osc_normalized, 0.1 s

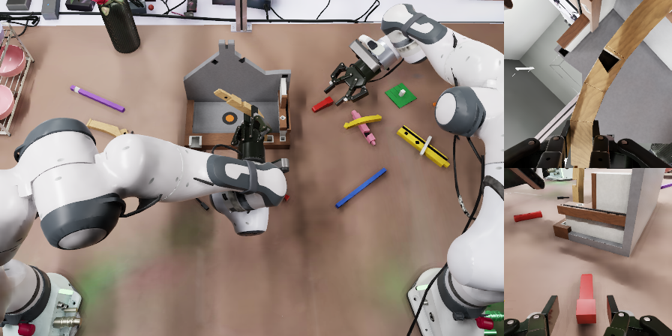R 632 -291 36, -43 74 -51, 87 50 -1, 56. L 470 -17 183, 100 -1 0, 1 71 -71, 25. Camera -188 0 1147, 45 -2 -89, -1 -100 1

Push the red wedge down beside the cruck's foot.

[-0.002, 0.005, -0.009, 0.000, 0.000, 0.000, -0.28, 0.000, 0.000, 0.000, 0.000, 0.000, 0.000, 1.00]
